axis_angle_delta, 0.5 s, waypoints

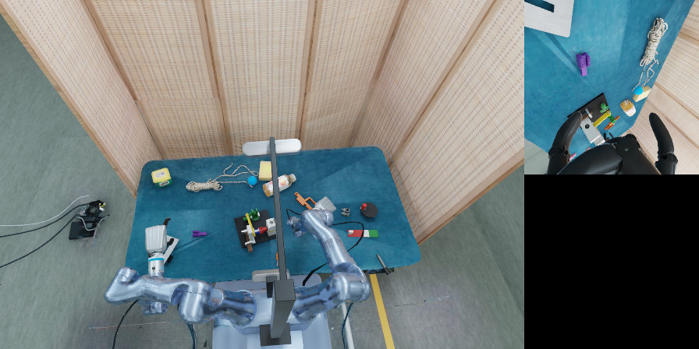R 484 -262 37, 57 42 -71, 59 -81 0, 64, tips -38 90 124, -52 139 137, -52 87 95, -55 85 65, -70 83 53. L 332 410 208, 54 -48 -69, 81 8 58, 77, tips 28 87 132, 44 147 141, 38 76 82, 48 74 63, 62 70 51. Camera -181 36 1406, 54 -2 -84, -6 -100 -1

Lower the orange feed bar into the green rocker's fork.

right position: 1.9 1.3 -2.3; rotation: -0.34 0.14 -0.93 0.1; gripper: 7.1; thumb: 0.0 0.1 -0.1; index: 0.0 0.0 0.0
left gripper: 8.0; thumb: 0.0 0.0 0.0; index: 0.0 0.0 0.0; little: 0.0 0.0 0.0
